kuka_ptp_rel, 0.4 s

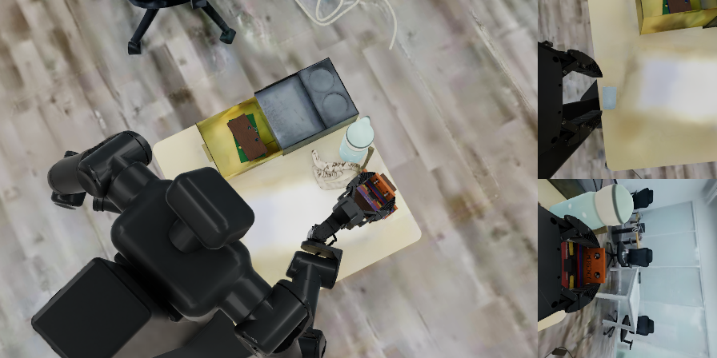R joints 6 -20 32 -85 -20 -16 -37, 481 -203 152, 97 -15 -21, -15 -99 0, 80. L joints 21 30 -53 -125 68 56 74, 15 41 61, 10 -5 -99, -45 -89 0, 79. Camera 9 -213 1981, 14 14 -98, 69 -72 0

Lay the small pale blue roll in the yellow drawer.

R: GRIP(66.8)
L: PTP_REL {A1 -0.56, A2 -2.13, A3 0.24, A4 0.48, A5 -1.06, A6 3.13, A7 0.18}
L: GRIP(80.2)
